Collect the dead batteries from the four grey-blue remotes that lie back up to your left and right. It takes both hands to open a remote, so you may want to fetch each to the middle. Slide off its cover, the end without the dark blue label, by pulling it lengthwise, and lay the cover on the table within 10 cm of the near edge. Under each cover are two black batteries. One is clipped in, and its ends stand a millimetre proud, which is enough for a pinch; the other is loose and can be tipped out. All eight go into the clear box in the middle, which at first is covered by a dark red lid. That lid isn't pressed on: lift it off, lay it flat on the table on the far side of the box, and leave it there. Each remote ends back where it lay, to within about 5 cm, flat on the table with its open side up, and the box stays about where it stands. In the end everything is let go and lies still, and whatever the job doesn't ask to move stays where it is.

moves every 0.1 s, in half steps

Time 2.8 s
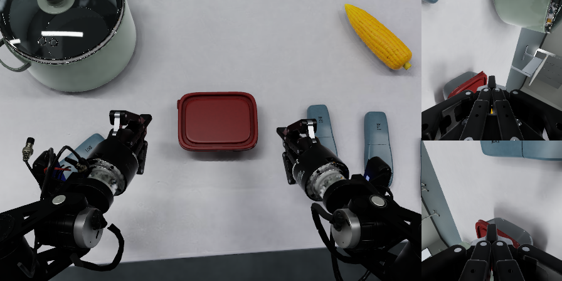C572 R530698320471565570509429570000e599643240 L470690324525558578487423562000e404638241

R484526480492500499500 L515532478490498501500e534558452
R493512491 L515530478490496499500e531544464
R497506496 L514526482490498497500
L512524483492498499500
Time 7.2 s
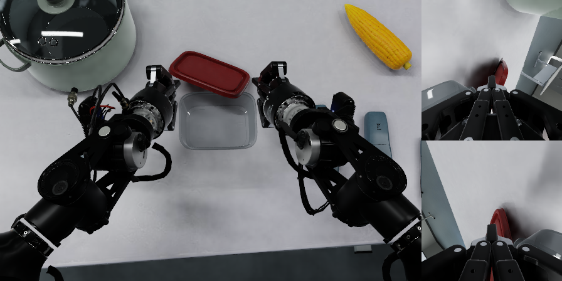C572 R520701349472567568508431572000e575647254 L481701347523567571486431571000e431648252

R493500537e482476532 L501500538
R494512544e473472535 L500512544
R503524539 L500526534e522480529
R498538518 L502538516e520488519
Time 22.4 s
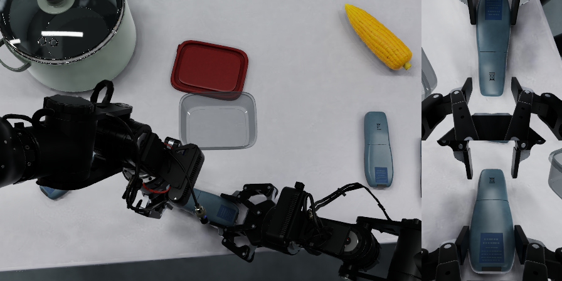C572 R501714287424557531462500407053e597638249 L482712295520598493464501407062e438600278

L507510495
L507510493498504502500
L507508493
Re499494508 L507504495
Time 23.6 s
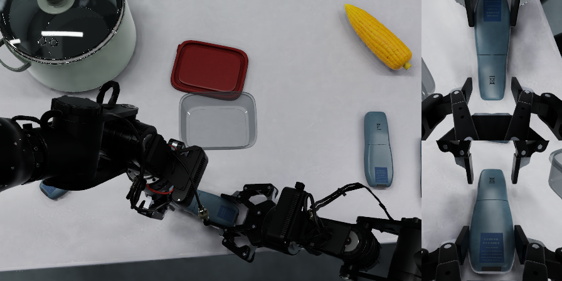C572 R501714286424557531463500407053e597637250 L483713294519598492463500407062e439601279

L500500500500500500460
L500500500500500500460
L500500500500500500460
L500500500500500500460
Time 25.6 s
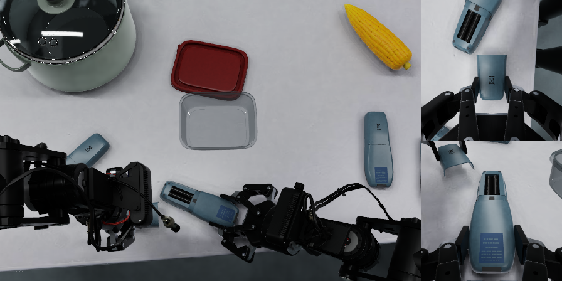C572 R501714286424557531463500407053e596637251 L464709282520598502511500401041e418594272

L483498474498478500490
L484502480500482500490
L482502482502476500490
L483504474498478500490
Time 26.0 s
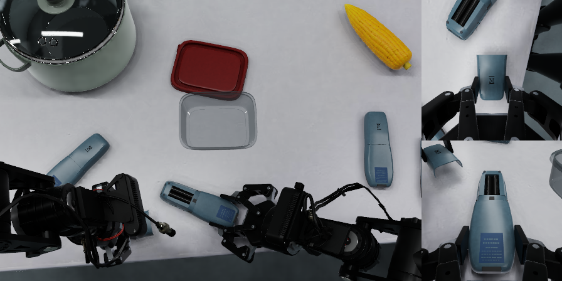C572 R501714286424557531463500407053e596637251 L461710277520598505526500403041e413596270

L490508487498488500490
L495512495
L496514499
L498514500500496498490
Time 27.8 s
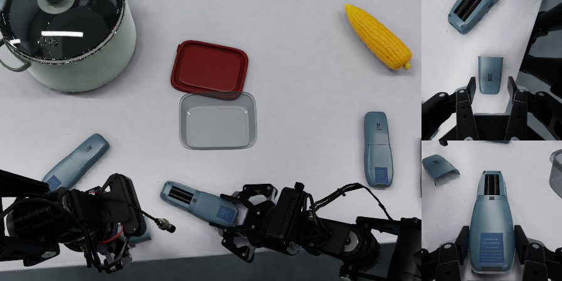C572 R501714286424557531463500407053e596637251 L461706276518598505537498407052e411595269

L526482536497468506500
L536496535495466505500
L538498533495466507500
L538500531495466507500
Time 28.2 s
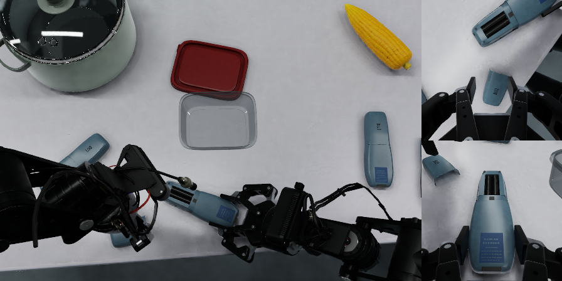C572 R501714286424557531463500407053e596637251 L467705283511599506561498421052e417596272

L538500533495466505500
L536500531493466505500
L538500531493464507500
L538500533495464507500e568492521
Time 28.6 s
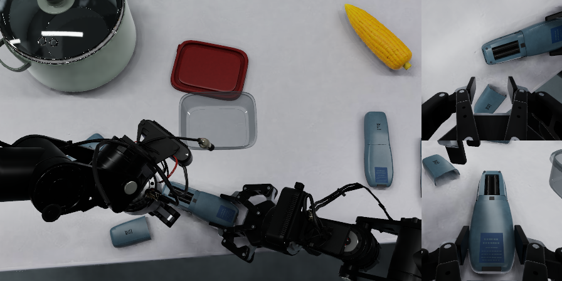C572 R501714286424557531463500407053e596637251 L474706289505600502580497441052e426599276

L540498535497466506500e572484519
L521496525499484504500
L520500519499486504500
L520506517495480505500e550494506
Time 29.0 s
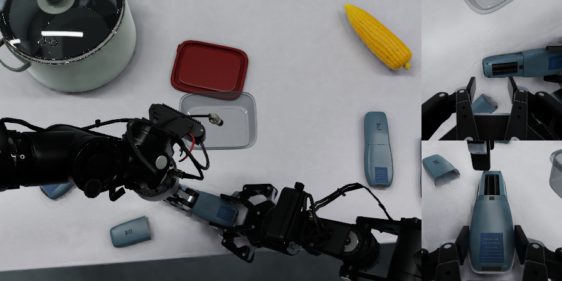C572 R501714286424557531463500407053e596637251 L479706293502600500589499455052e436597278

L524506517498482504500e556488505
L514508516502492502500
L507512505
L504514501500498500500
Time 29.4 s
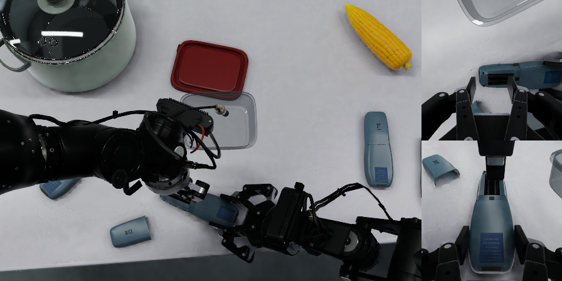C572 R501714286424557531463500407053e596637251 L482708296501600501592500461052e443597279

L504514499e526500501
L506514499498496502500e528498500
L506512503
L504508502
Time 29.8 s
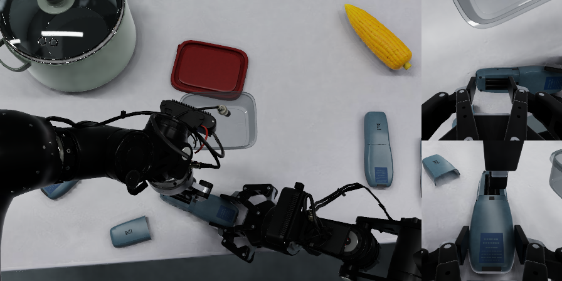C572 R501714286424557531463500407053e596637251 L483710296500600500593500463052e447598279

L500506498
hold
L501500496
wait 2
L500502498
L500504498
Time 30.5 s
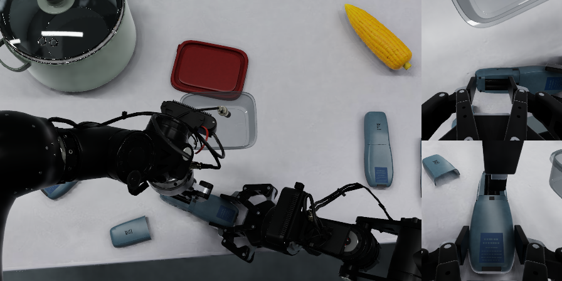C572 R501714286424557531463500407053e596637251 L483711296500600500593500463052e447599279

L500506498
L500506500
L500506502
L500506502
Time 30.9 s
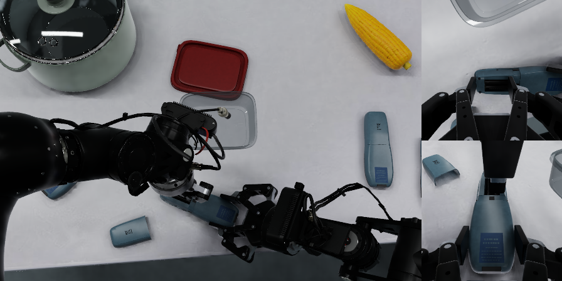C572 R501714286424557531463500407053e596637251 L483712296500600500593500463052e447599279

L500506500
L500500500
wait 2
L500496500
L498496500
hold
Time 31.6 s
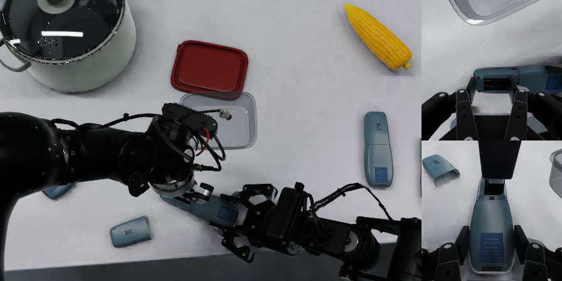C572 R501714286424557531463500407053e596637251 L483712295500600499593500462052e448599279

L499496504
L499496504
L504498502
L510500501
L510500501
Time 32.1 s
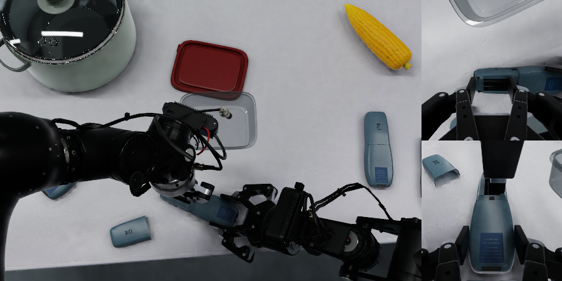C572 R501714286424557531463500407053e596637251 L483712295500600500593500463052e448599279

L514502498
L517502496
L515502496
L504502497
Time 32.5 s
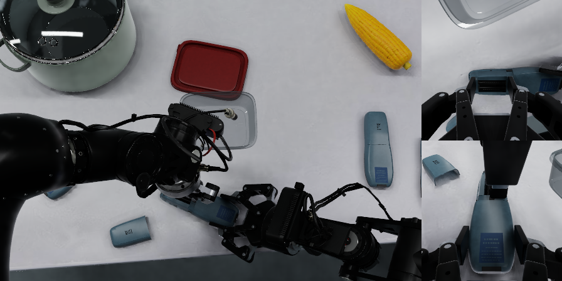C572 R501714286424557531463500407053e596637251 L485712295500600500593500463052e449600279

L498504500
L498504500e506494501
Le506494499
hold
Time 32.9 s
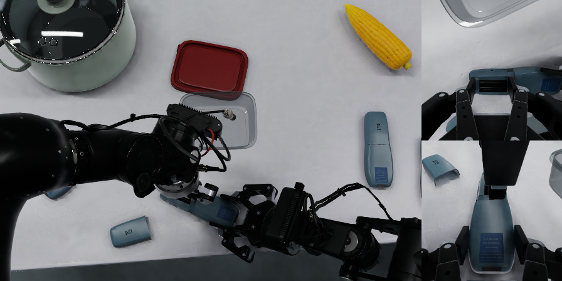C572 R501714286424557531463500407053e596637251 L485712295500600499593500463052e450599279

hold
hold
L502500500502500498482
L502500500502500498482
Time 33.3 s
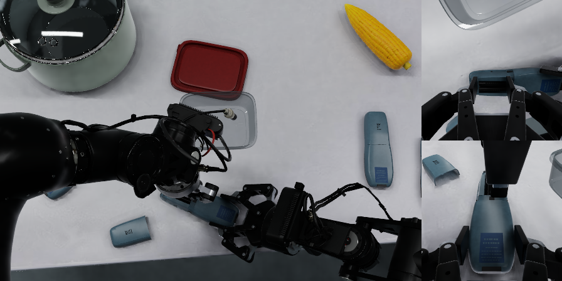C572 R501714286424557531463500407053e596637251 L485712295500600501593500462044e450599279

L500502498500498500488
L496500499500498500493
L496498499500498500493
L496498498498500500493
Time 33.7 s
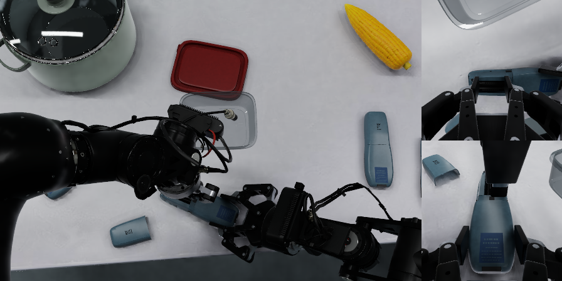C572 R501714286424557531463500407053e596637251 L486712295500600501593500463041e450599279

L496498498
L496498499
L496500499
L496500499
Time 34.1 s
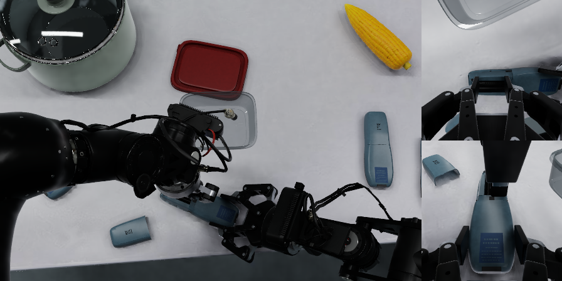C572 R501714286424557531463500407053e596637251 L486712295501600500593500463041e450599279

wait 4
L498500500
L500500500
L502492502
L504486502
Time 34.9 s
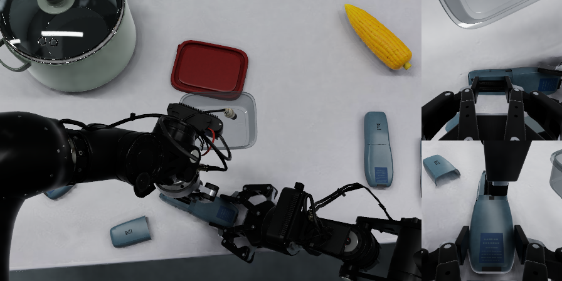C572 R501713286423557531463500407053e596637251 L486711295500600500593499463041e450598279

L508468515506500499490
L512454530513500496490
L525448556524500489504
L531448573532500488500
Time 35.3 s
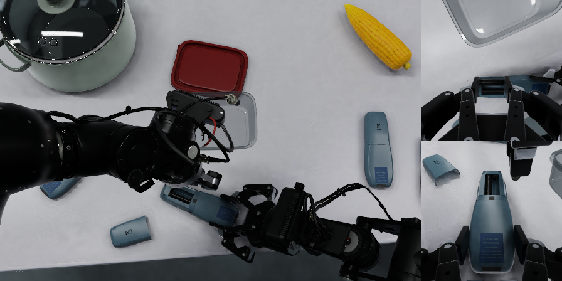C572 R501713286424557531463500407053e596637251 L488703302504599511593500463041e448592279

L535464573532500488490e508476497
L535480571530500488490e512492498
L526492548521502491504
L530496546521502491500
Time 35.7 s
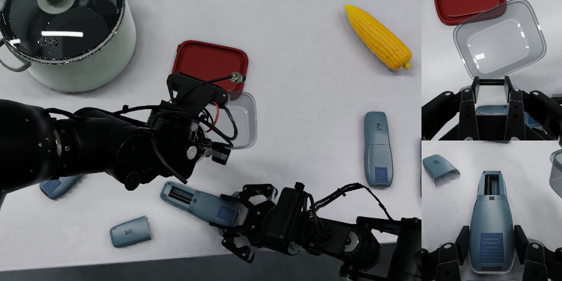C572 R501713286424557531463500407053e596637251 L493698316511595530593500464041e449590278

L533500557526500489490
L529502542519502492490
L521518529511502495504
L521528529509502495500
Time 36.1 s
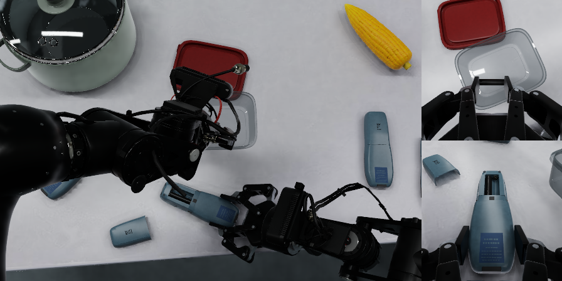C572 R501713286424557531463500407053e596637250 L496700325515590541593501464041e450595279

L517528524508502497490
L515516512e498530500
L513516506502502498504e494530499
L509520505
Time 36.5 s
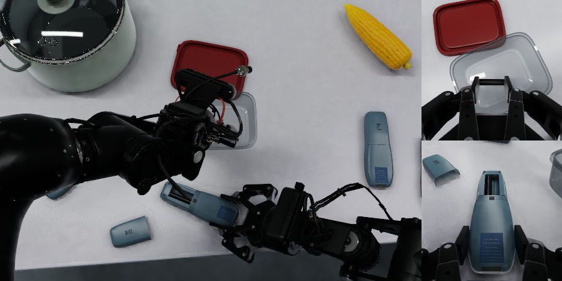C572 R501713286424557531463500407053e596637250 L497704328516588544593501463041e451601279

L505518507500500498490
L510516503
L510516501500502498504
L510514501
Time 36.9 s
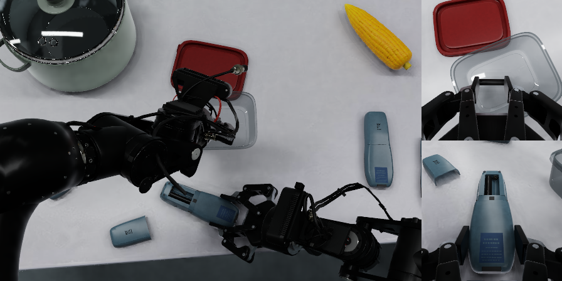C572 R501713286424557531463500407053e596637250 L497707330516588544593501464041e451604278

L512514502500502498490e496526498
L512514502e496528498
L510508499498500498504
L506500501
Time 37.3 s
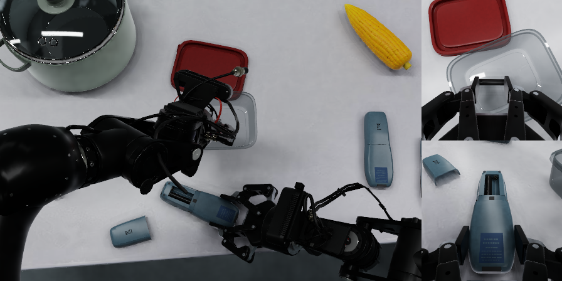C572 R501713286424557531463500407053e596637250 L497710330516589543593501463041e450608278

L510498499500500498490
L510498499
L510498499502500498504
L510498499
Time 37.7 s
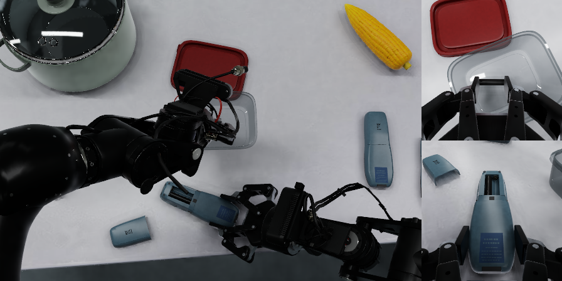C572 R501713286424557531463500407053e596637250 L497709330516588544593501464041e450608278

L510500497500502498490
L508500497
L504500501500500500504
hold
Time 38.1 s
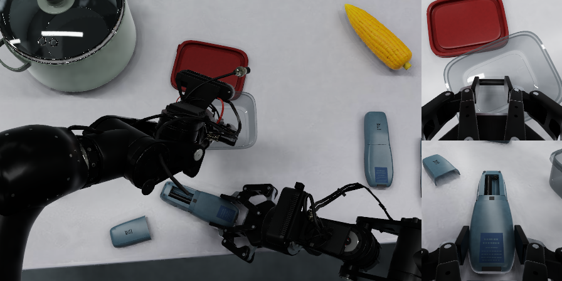C572 R501713286424557531463500407053e596637250 L498709330517588544593500463041e451608278

L500500500500500500490
hold
L500500500500500500504
hold
